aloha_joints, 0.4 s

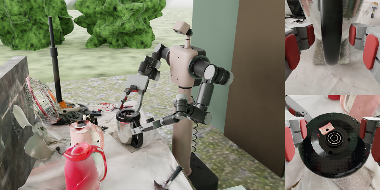R joints -55 124 -159 82 -2 -81 -148, 497 152 249, 51 57 -64, 73 -69 -3, 106. L joints -112 -77 77 -96 -67 102 61, 459 251 143, 27 -80 -53, -95 -30 -3, 71. Camera 959 1676 930, -33 -88 -34, -94 35 0
[-1.954, -1.342, 1.339, -1.680, -1.178, 1.772, 1.058, 0.67, -0.956, 2.171, -2.779, 1.428, -0.041, -1.408, -2.575, 1.00]

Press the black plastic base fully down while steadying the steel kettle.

[-1.955, -1.342, 1.339, -1.677, -1.178, 1.771, 1.060, 0.57, -0.929, 2.126, -2.816, 1.435, -0.006, -1.383, -2.527, 1.00]
